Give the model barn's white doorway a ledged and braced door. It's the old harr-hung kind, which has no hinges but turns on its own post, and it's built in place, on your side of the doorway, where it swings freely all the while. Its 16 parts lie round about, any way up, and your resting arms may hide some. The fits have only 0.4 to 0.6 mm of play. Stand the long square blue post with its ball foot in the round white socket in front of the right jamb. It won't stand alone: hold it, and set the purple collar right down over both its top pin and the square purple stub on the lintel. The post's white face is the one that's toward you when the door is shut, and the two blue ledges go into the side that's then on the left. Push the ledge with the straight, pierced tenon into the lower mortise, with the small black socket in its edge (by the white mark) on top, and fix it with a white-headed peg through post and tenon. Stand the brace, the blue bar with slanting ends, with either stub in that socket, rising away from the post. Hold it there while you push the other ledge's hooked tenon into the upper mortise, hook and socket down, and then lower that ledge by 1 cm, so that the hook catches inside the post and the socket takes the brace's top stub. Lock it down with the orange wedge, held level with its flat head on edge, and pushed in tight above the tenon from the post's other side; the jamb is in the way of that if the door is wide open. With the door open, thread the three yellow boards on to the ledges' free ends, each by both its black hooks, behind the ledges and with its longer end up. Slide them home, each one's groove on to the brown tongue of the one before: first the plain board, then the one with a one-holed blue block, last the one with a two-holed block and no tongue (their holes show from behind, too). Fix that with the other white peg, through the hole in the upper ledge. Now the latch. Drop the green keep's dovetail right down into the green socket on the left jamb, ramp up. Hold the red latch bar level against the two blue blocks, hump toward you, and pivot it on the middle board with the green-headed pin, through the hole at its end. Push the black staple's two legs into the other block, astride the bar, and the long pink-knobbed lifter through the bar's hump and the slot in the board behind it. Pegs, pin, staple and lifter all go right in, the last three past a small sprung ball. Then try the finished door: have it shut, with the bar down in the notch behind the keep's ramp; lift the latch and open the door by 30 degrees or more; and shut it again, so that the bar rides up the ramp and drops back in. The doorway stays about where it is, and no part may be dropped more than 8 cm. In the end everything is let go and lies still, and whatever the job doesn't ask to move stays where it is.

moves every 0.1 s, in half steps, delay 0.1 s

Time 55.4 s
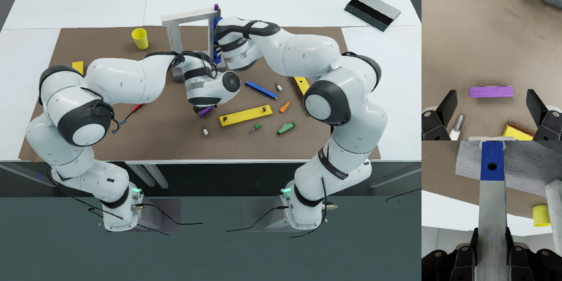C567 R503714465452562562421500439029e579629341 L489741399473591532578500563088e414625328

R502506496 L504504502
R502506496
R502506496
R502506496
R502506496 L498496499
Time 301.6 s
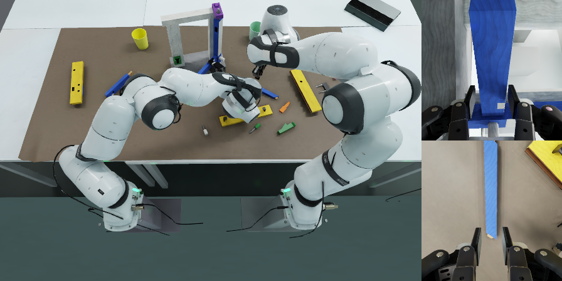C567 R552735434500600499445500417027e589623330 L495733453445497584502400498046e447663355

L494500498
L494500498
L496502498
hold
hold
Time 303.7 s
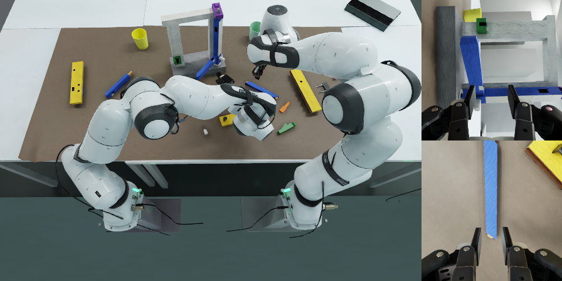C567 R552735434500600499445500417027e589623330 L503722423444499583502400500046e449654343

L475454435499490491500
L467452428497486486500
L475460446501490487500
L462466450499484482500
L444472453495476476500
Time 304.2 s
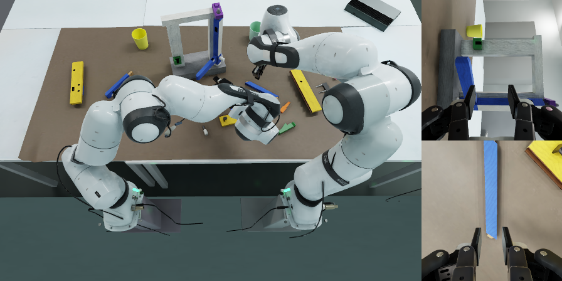C567 R552735434500600499445500417027e589623330 L499714412438506578496400505046e445647338

L447482465496478479500
L439480468493474475500
L429482466492470473500
L418484462490464468500
L415480460490462466500
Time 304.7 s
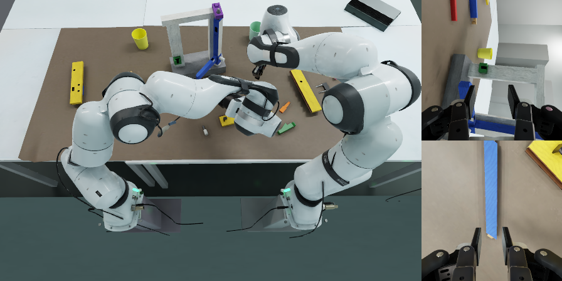C567 R552735434500600499445500417027e589623330 L487712403426522563481403511046e439640335

L415478460489462465500
L417478461489462465500
L421482465491462464500
L425484467496462464500
L434488471500460463500
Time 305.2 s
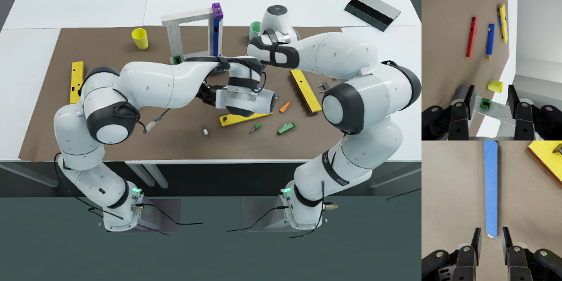C567 R552735434500600499445500417027e589623330 L472707395418543538458410513046e428631331

L440490473502458464500
L447492476506458466500
L450494479507456466500
L454494481507456466500
L454494481509454467500
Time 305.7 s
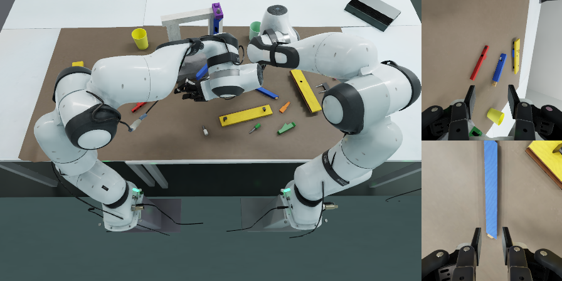C567 R552735434500600499445500417027e589623330 L462705388422561515439421500046e418625325

L453492483509454467500
L453490483509454467500
L453490483510454465500
L454490481510454465500
L453492483511452468500
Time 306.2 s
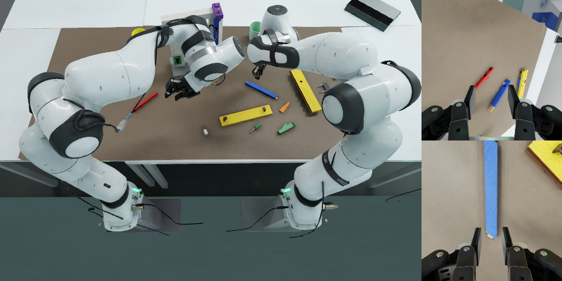C567 R552735434500600499445500417027e589623330 L454703384434575494427435480046e410622317

L455492483511452468500
L456496491512452470500
L460500498512452470500
L462504508514450471500
L463506515515448474500
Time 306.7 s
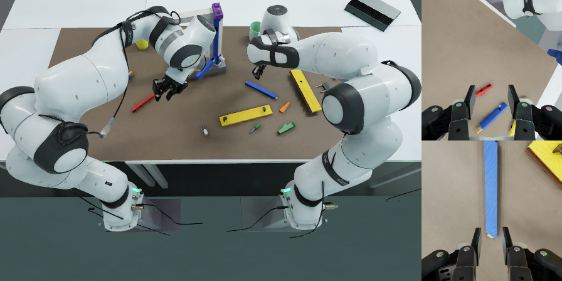C567 R552735434500600499445500417027e589623330 L447702382454587481425450456046e402620308

L465510522517448475500
L467510527516448476500
L470512531516448476500
L470510531516448476500
L470510531516448476500
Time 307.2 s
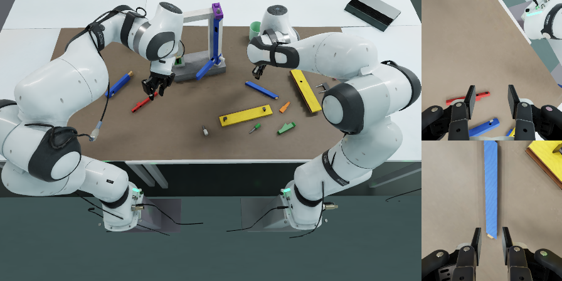C567 R552735434500600499445500417027e589623330 L440704386475594476437465431045e398619301

L470510531516448476500
L468508530516448476500
L468508530516446478500
L468508530516446478500
L468508530514446478500
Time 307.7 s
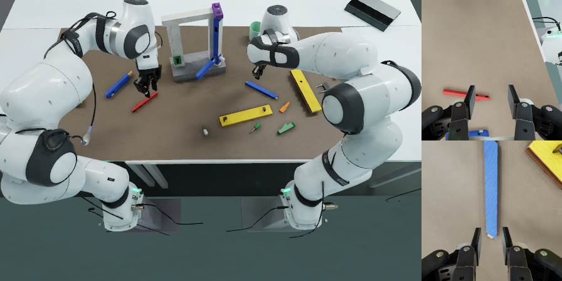C567 R552735434500600499445500417027e589623330 L435707392497598479458479412046e395620296

L470506531514448478500
L468506530516448478500
L470506531515446480500
L469506528515446480500
L470504526515446480500
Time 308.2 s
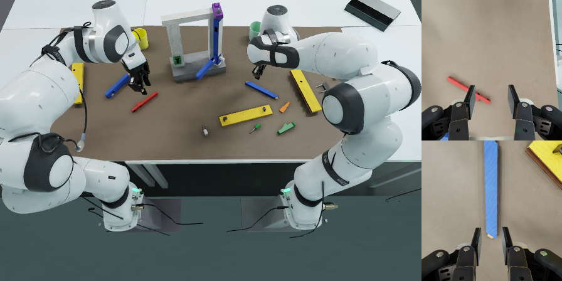C567 R552735434500600499445500417027e589623330 L429709398516598488485491402046e393620291

L470504526515446480500
L470502526514444482500
L470502526514444482500
L470502526514444482500
L469502528514446482500
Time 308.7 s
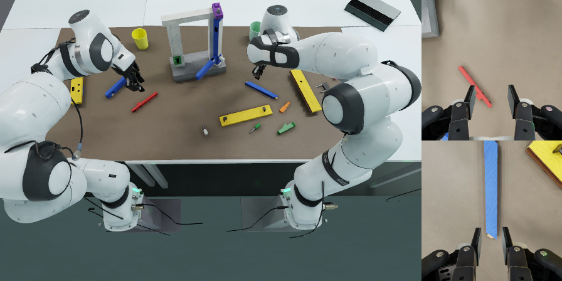C567 R552735434500600499445500417027e589623330 L424711404530595504517498402046e392622285

L467502527514446482500
L467500527513446484500
L468500526513446484500
L468498526514446482500
L468498526514446482500
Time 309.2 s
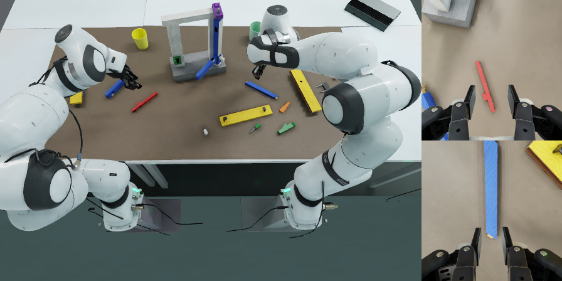C567 R552735434500600499445500417027e589623330 L419713409535591520545502411045e393623280

L466498525514446482500
L456502534512446481500
L447504545512446481500
L437508554509458484500
L431512562506470490500
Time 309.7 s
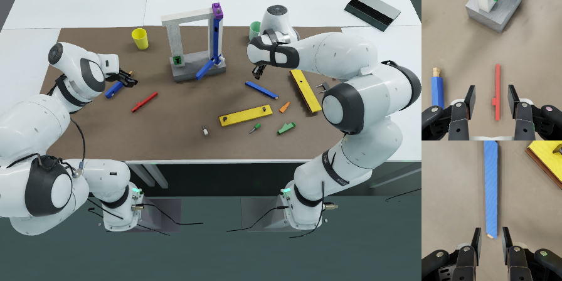C567 R552735434500600499445500417027e589623330 L412715415536585540572502431046e393624278

L429516572503478493500
L445516566502486494500
L447518575499494497500
L443518585
L437518595
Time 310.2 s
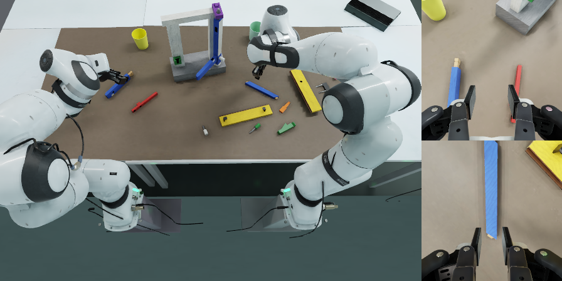C567 R552735434500600499445500417027e589623330 L399718423534582546581500441045e391622285

L448516584
L449520587
L449520587
L449518587
L453516582
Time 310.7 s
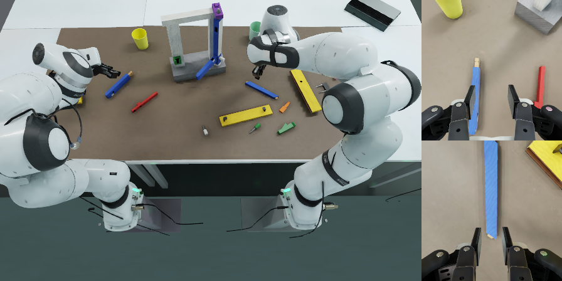C567 R552735434500600499445500417027e589623330 L387722433533582547581500442045e390620298

R500514500500500500517 L471512566
R500524500500500500517 L487506551
R500532500500500500515 L499502539
R501534498 L504498532
R501530498 L504496528
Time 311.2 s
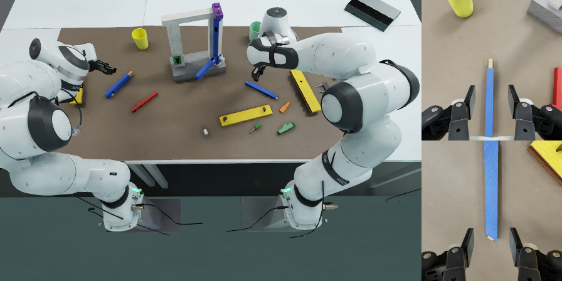C567 R552739434500600500445500417043e589623331 L383723438533582546581500442045e389619306

R501524498 L502496527
R501520498 L501500524
R501518498 L499504519
R501518498 L500504511
R501512498 L500504504
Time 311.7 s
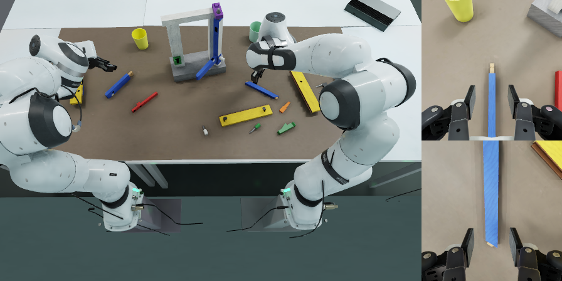C567 R552743434500600499445499417043e589624333 L384723441534582546580500440045e389619309

R501506498
L502496496
L500496494
L500496494
L500496494
L500496494
L502496494
L502496494
L502496494
L502496494
L502496494
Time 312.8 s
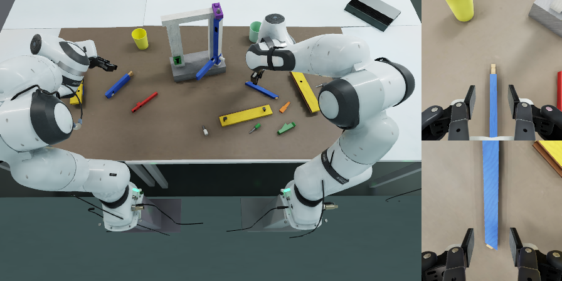C567 R552744434500600499445499417043e588624334 L384723442534582546580500440045e389619310

L500496494
L500498494
L500502494
L500504494
L500504496
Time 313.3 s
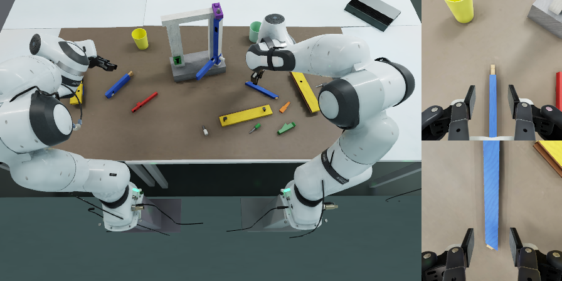C567 R552744434500600499445500416043e588624334 L384723441534582546580500440045e389619309

hold
hold
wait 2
R500522500
R500538500
R500550500
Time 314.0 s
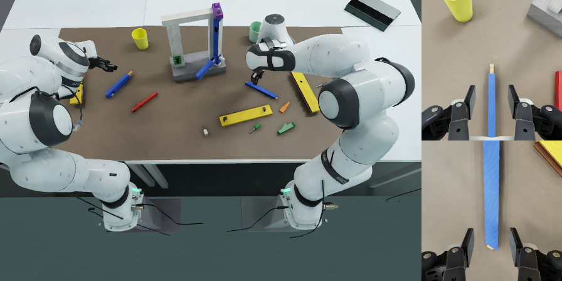C567 R552745434500600500445500416043e588624334 L384723441534582546580500440045e389619309

R499556502
R497554507
R496548509
R495540511
R495534511
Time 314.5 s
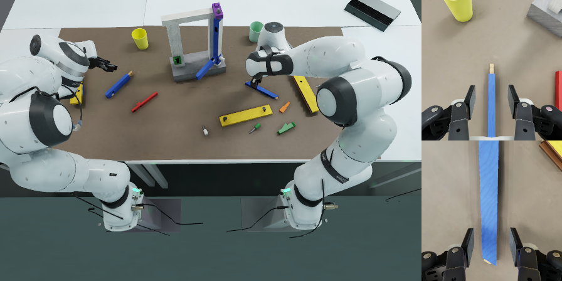C567 R553752433500600500445500416043e588625336 L384723441534582546580500440045e389619309

R495532511
R496532509
R496532509
R496528509
R496522509
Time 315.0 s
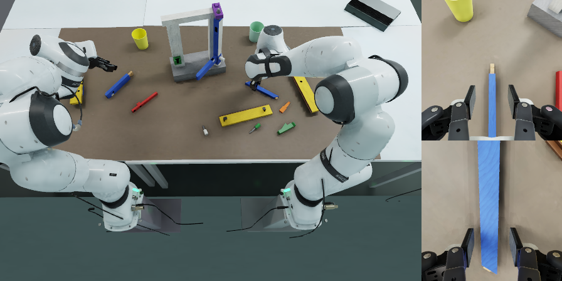C567 R552755433500600500445500416043e587626338 L384723441534582546580500440045e389619309

R496518509
R496514509
R496514509
R496512509
R498510510
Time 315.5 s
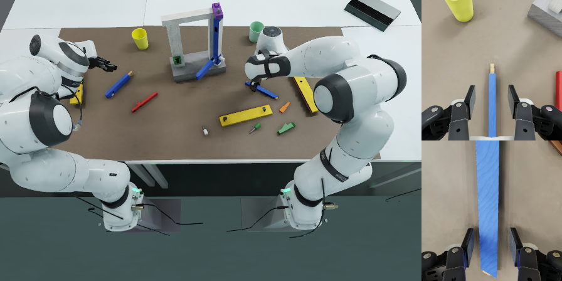C567 R552757433500600500445500417043e587627340 L384723441534582546580500440045e389619309

R498504510
R500500511
R500496506
R501496503
hold
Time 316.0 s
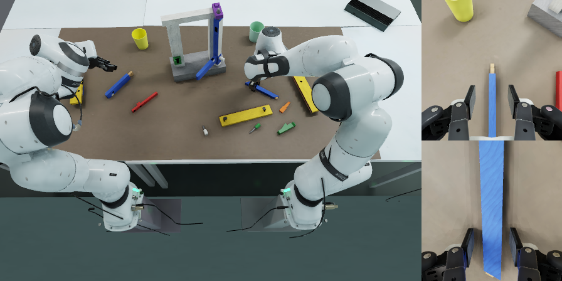C567 R552758435500600500445500417043e587627341 L384723441534582546580500440045e389619309

R502498496
R502498496
R502498496
R502498496
R502498496
R502498496
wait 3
